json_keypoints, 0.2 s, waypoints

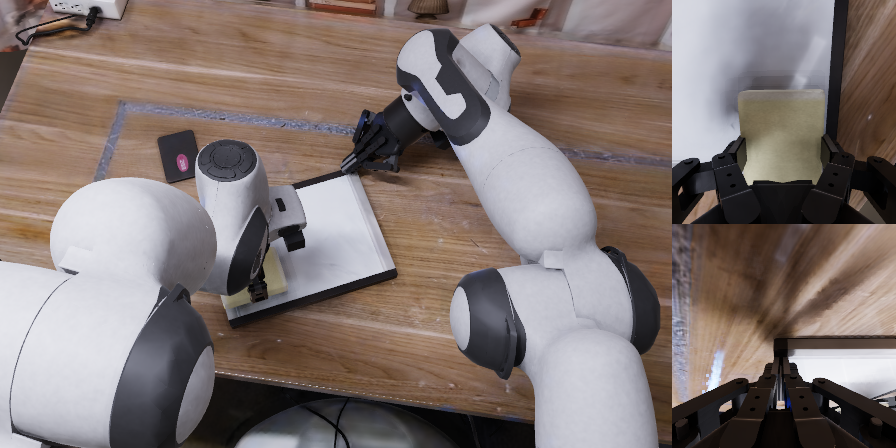R 678 68 33, -33 65 -69, -89 -45 0, 1. L 448 199 53, -3 1 -100, -89 -45 2, 62. Camera 20 7 1131, 44 6 -90, 13 -99 0
{"right": {"points": [717.3, -9.4, 116.2, 687.8, 72.9, 33.3, 668.8, 63.4, 33.4]}, "left": {"points": [451.1, 197.1, 173.4, 411.1, 180.4, 54.2, 484.5, 217.3, 52.8]}}

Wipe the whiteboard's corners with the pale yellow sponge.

{"right": {"points": [717.1, -8.9, 116.7, 687.7, 72.8, 33.3, 669.5, 63.9, 33.4]}, "left": {"points": [456.8, 195.1, 166.3, 437.6, 185.9, 46.4, 475.3, 204.8, 46.3]}}
